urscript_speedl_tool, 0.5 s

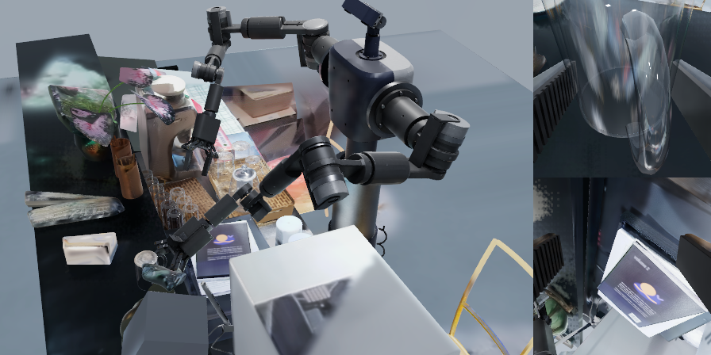R -236 1095 1628, -24 77 -60, 67 58 47, 73. L -311 1108 1158, -73 48 -48, -57 -5 82, 60. Camera 1382, 0 56 83, 100 0 0

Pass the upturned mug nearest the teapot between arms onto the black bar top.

speedl(in_tool([0.000, 0.000, 0.000, 0.00, 0.00, 0.00]), a=5) # right
rq_move(0) # right
speedl(in_tool([-0.019, -0.021, 0.014, 0.08, 0.05, 0.00]), a=5) # left
rq_move(114) # left
